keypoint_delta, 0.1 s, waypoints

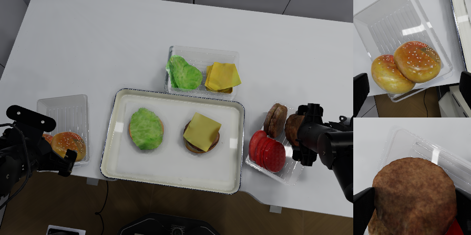R 312 683 185, 9 91 40, -7 40 -91, 82. L -283 602 125, -4 93 38, 93 17 -32, 99. Camera 755, 0 95 31, 100 0 0

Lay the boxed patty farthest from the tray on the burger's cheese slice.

R502449497501500498502498507 L500500500504501498496500501
